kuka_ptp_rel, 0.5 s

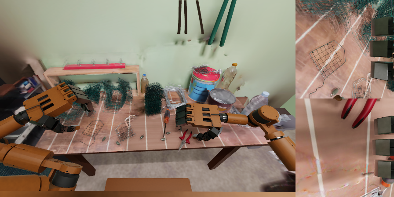R joints 131 -49 -119 -80 -45 -68 88, 451 -241 25, 9 -11 -99, -86 -51 -2, 63, tips -133 -47 136, -163 -118 132, -141 -148 130, -117 -173 118. L joints -107 -108 -165 124 -89 -123 -110, 421 329 170, 1 0 -100, 100 1 1, 61, tips -133 55 133, -154 125 130, -130 153 129, -103 176 117. Torso joints 390. Base. Head 0 43. Camera 84 2 627, 73 0 -68, 0 -100 0

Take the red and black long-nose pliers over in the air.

R: PTP_REL {A1 -0.21, A2 -1.10, A3 -0.45, A4 2.68, A5 0.43, A6 -0.97, A7 -2.22}
R: GRIP(40.0)
R: SET_thumb({thumb_x -0.8, thumb_y -5.3, thumb_z -4.4})
R: SET_index({index_x 17.4, index_y 15.1, index_z -7.1})
R: SET_middle({middle_x 23.7, middle_y 20.6, middle_z -3.8})
R: SET_ring({ring_x 22.1, ring_y 20.4, ring_z -2.7})
L: GRIP(60.6)
